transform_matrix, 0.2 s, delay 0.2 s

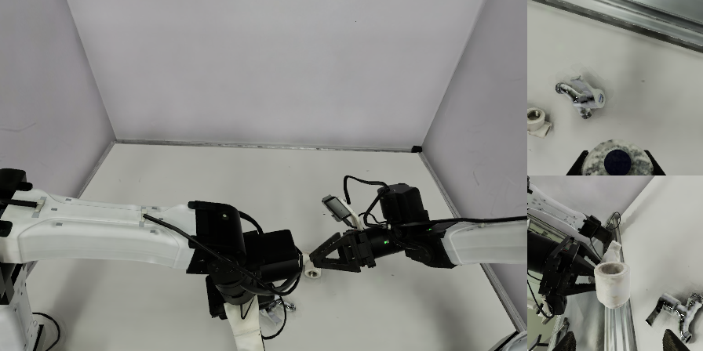R 184 -104 165, -21 95 -23, 65 -4 -76, 64. L 110 30 126, 20 -9 -98, -24 96 -13, 38. Camera -165 -2 682, 75 1 -66, 3 -100 2
right matrix: 0.727 0.653 -0.211 0.184 0.311 -0.040 0.950 -0.104 0.612 -0.756 -0.232 0.165; gripper: 0.064
left matrix: -0.949 -0.241 0.202 0.110 -0.263 0.961 -0.086 0.030 -0.173 -0.135 -0.976 0.126; gripper: 0.038

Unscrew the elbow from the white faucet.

right matrix: 0.720 0.654 -0.232 0.179 0.314 -0.008 0.949 -0.078 0.619 -0.756 -0.211 0.164; gripper: 0.060
left matrix: -0.950 -0.241 0.200 0.109 -0.261 0.962 -0.082 0.033 -0.173 -0.130 -0.976 0.124; gripper: 0.000
